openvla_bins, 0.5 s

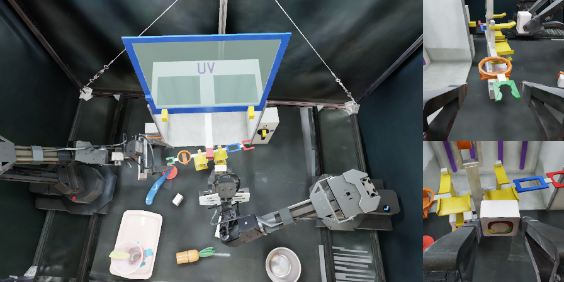R 30 100 837, -8 -74 67, 100 -6 5, 36. L -139 56 880, 96 3 28, 7 93 -36, 61. Camera 1000, 1 -39 -92

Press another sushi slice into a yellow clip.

128 128 128 128 128 128 0 151 128 134 128 128 128 255
